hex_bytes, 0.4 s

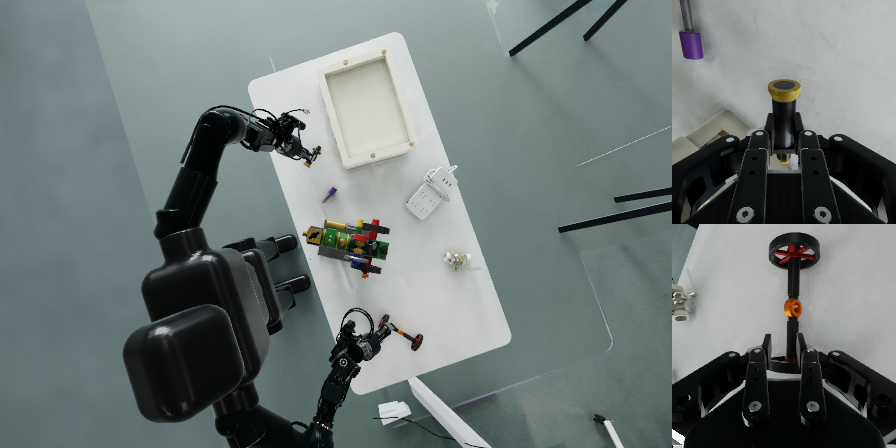R 183 1350 -307, 61 77 21, -42 53 -74, 30. L -88 1374 294, 49 87 -9, -71 46 53, 20. Camera 1414, 0 100 4, 100 0 0

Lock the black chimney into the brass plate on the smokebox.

800800800800800800A7881782181E98565C52DFFF
